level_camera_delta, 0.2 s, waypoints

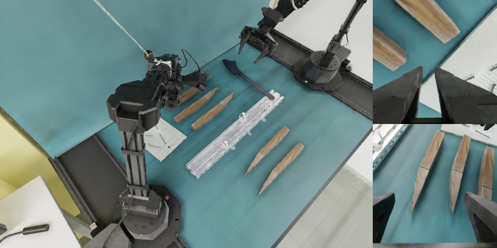R 246 642 762, -55 31 -78, -84 -21 51, 65. L -51 715 573, -1 100 -6, -2 -6 -100, 11. Camera 792, 0 83 56, 100 0 0

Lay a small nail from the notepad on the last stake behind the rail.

R500500500499500500501 L445493473500535498501
